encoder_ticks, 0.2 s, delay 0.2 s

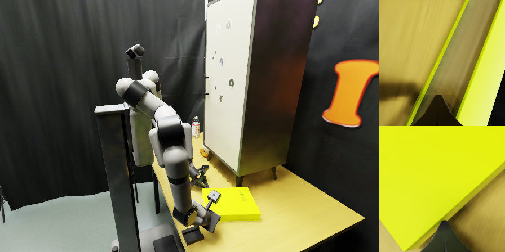R joints 38 105 -27 -108 55 -38 -6, 205 -371 29, 61 38 -69, 48 -87 -5, 0. L joints -15 14 -88 -80 114 -23 3, 279 -188 28, 45 -72 -53, 27 -46 85, 0. Camera -110 -893 672, 35 87 -34, 93 -37 0
2475,3248,1742,818,2674,1620,1981,0,1872,2203,1050,1139,3342,1786,2086,0

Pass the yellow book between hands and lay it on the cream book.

2487,3225,1771,861,2597,1590,1991,0,1862,2219,1059,1134,3353,1801,2076,0
